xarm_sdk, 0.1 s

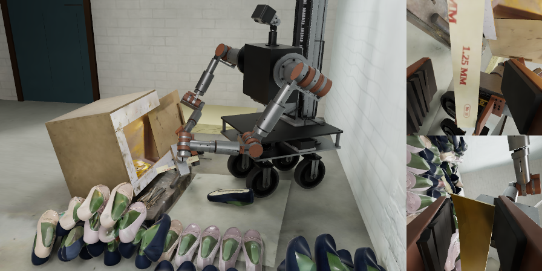R 408 85 279, 18 98 5, 16 -8 98, 27. L 515 127 284, -14 -85 -51, 16 -53 83, 50. Camera 945 1679 1012, -32 -88 -34, -94 34 0
right.set_servo_cartesian([408.0, 84.5, 279.1, 86.9, -9.8, 170.4])
right.set_gripper_position(315)
left.set_servo_cartesian([515.0, 127.2, 284.4, 121.6, 11.9, -1.9])
left.set_gripper_position(589)

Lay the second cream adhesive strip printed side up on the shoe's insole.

right.set_servo_cartesian([407.0, 83.4, 277.4, 87.0, -9.9, 170.4])
right.set_gripper_position(262)
left.set_servo_cartesian([512.6, 112.0, 272.2, 121.6, 11.9, -1.9])
left.set_gripper_position(490)
